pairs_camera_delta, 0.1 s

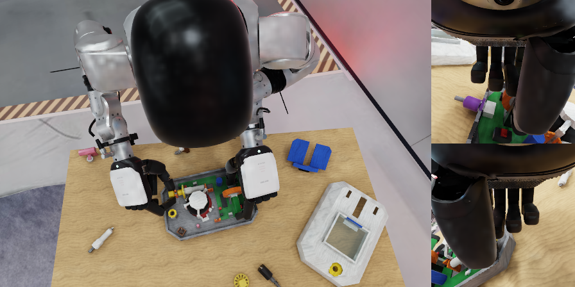R -115 135 690, 66 23 71, 6 93 -35, 14, tips 4 98 210, -9 157 198, -14 78 131, -32 80 122, -51 87 115. L 49 140 670, -62 48 63, -22 -87 44, 68, tips -51 -72 188, -71 -196 182, -50 -79 119, -66 -79 108, -83 -84 96. Camera 895, 0 -40 -92

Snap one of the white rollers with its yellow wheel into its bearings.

R: position x=+0 y=+0 z=+0 rotation rx=-0.1 ry=+0.0 rz=-0.1 grip=+2 thumb thumb_x=+0 thumb_y=-1 thumb_z=+0 index index_x=+0 index_y=+0 index_z=+0 middle middle_x=+0 middle_y=+0 middle_z=+0 ring ring_x=+0 ring_y=+0 ring_z=+0 | L: position x=+0 y=+0 z=+0 grip=+3 thumb thumb_x=+0 thumb_y=+0 thumb_z=+0 index index_x=+0 index_y=+1 index_z=+0 ring ring_x=+0 ring_y=+0 ring_z=+0 little little_x=+0 little_y=+0 little_z=+0
